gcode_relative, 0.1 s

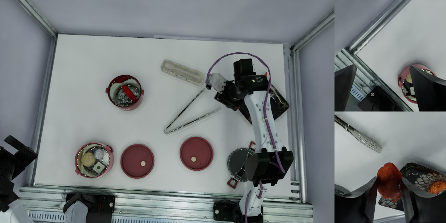R 446 -244 106, 8 21 -97, 92 -39 -1, 38. L 170 488 256, 44 46 -77, 72 -69 0, 89. Camera 197 -1 1009, 21 1 -98, 6 -100 0

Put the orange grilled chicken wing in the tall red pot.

T1 G91 G1 X-0.7 Y11.6 Z2.2 A0.3 B-0.8 C0.1 S0.0
T2 G91 G1 X0.0 Y0.0 Z0.0 A0.0 B0.0 C0.0 S90.4
